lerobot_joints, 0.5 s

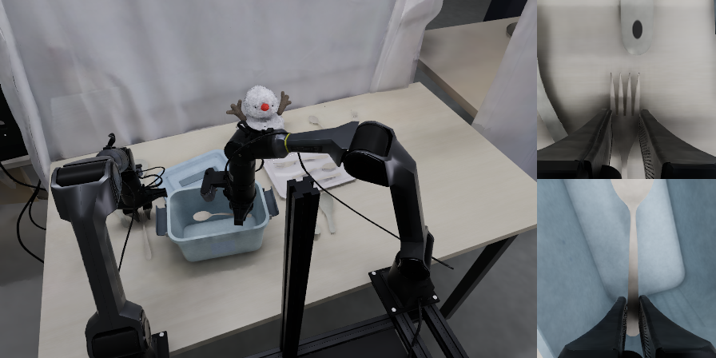R joints 51 113 -87 1 65 -19, 251 18 111, 2 6 -100, 94 -34 0, 10. L joints -4 123 -79 -2 48 -3, 401 269 13, 4 -2 -100, 1 -100 2, 23. Camera -323 118 838, 66 -20 -72, -29 -96 0
{"right_j1.pos": 51.3, "right_j2.pos": 113.0, "right_j3.pos": -87.4, "right_j4.pos": 1.1, "right_j5.pos": 64.9, "right_j6.pos": -18.5, "right_grip.pos": 10, "left_j1.pos": -4.4, "left_j2.pos": 122.9, "left_j3.pos": -78.6, "left_j4.pos": -1.6, "left_j5.pos": 48.2, "left_j6.pos": -3.1, "left_grip.pos": 23}

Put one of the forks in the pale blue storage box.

{"right_j1.pos": 52.5, "right_j2.pos": 120.4, "right_j3.pos": -90.4, "right_j4.pos": 0.1, "right_j5.pos": 64.1, "right_j6.pos": -25.9, "right_grip.pos": 0, "left_j1.pos": -4.4, "left_j2.pos": 122.9, "left_j3.pos": -78.6, "left_j4.pos": -1.6, "left_j5.pos": 48.2, "left_j6.pos": -3.1, "left_grip.pos": 0}
